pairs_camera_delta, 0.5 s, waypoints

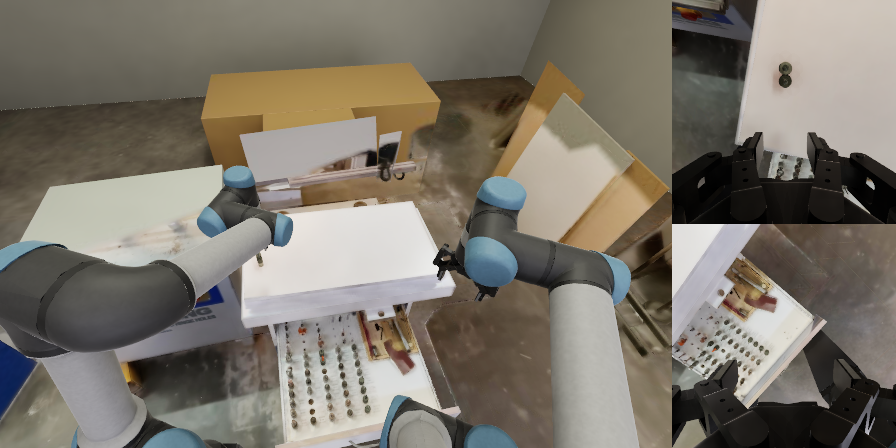R 292 149 788, 0 71 71, 77 45 -44, 85. L -253 76 1064, -1 68 73, 93 -27 26, 40. Camera 987, 0 -69 -73

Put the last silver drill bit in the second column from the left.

R: position x=+0 y=+0 z=+0 grip=+1 | L: position x=-20 y=+47 z=+118 grip=-1
